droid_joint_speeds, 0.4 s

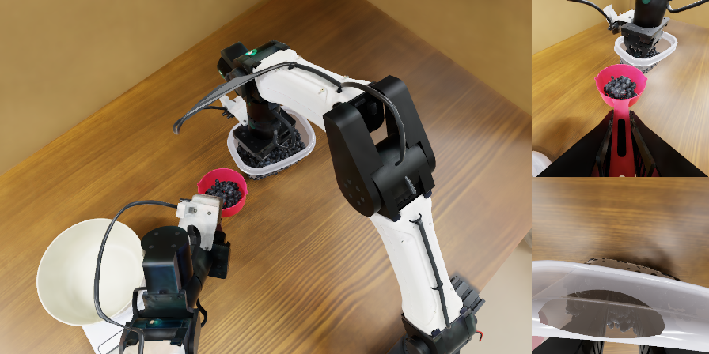R joints -8 134 106 -64 0 -8, 438 -310 25, -3 0 -100, 0 -100 0, 20. L joints -42 117 63 18 10 7, 374 -128 84, 48 -67 -56, -81 -58 0, 19. Camera 145 -44 745, 32 -29 -90, -68 -74 0

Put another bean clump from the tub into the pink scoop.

[0.03, -0.49, -0.19, 0.04, -0.01, 0.25, 0.80, 0.00, 0.00, 0.00, 0.00, 0.00, 0.00, 1.00]
